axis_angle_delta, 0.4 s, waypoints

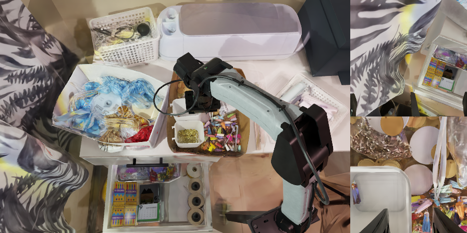R 412 -206 92, 11 -10 -99, -30 -95 6, 41. L 275 361 316, 48 1 -88, 3 -100 0, 98. Camera 147 -10 776, 36 -14 -92, -36 -93 0

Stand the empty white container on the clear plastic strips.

right position: 0.5 0.0 -0.5; rotation: 0.95 -0.31 0.00 1.5; gripper: 2.6
